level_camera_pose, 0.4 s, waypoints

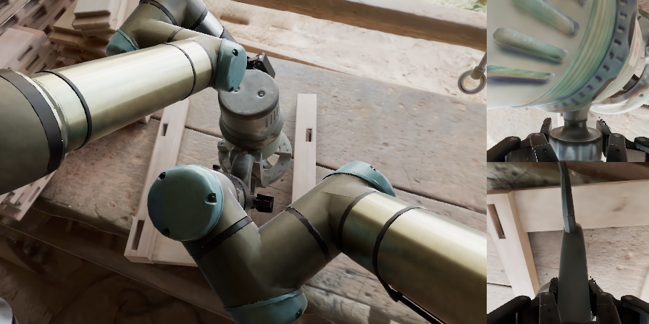R -54 602 289, 9 89 44, -99 1 17, 35. L -5 606 524, 56 80 -20, -79 59 15, 54. Camera 768, -7 85 52, 100 8 0
R486651322509589544401501517035 L499651381556580480421559515054

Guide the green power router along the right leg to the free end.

R481659318509589545402501517000 L495660376557580480422560517013
